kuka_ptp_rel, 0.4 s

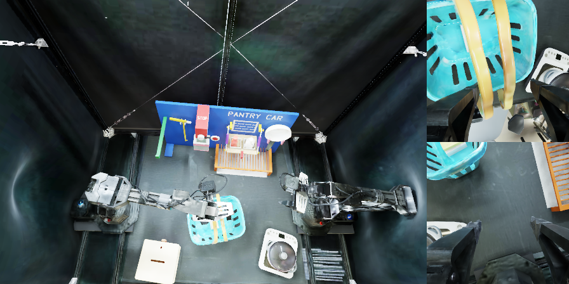R joints -5 -53 45 -6 64 12, 34 -260 244, 14 55 -83, 97 -26 -1, 60. L joints -10 11 -11 9 73 -110, -60 -4 233, 9 -32 -94, 12 -94 33, 60. Camera -231 66 1244, 45 -4 -89, 1 -100 5

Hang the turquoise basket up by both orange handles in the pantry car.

R: GRIP(59.5)
L: PTP_REL {A1 -1.65, A2 13.72, A3 -21.81, A4 3.13, A5 23.20, A6 1.76}
L: GRIP(61.0)
